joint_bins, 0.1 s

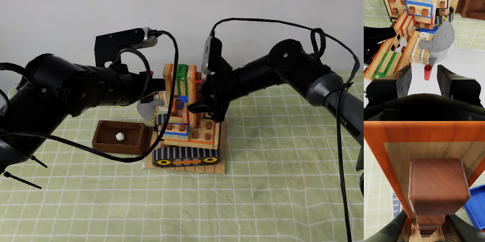R joints 19 108 -90 53 59 -80, 377 -2 223, 10 76 -64, 99 -12 1, 31. L joints -29 83 -84 4 54 -31, 352 99 302, 58 -27 -77, 12 96 -25, 38. Camera 13 -3 711, 54 5 -84, 1 -100 -5

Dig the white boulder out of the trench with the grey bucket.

128 128 128 128 128 128 69 132 127 132 122 123 133 98
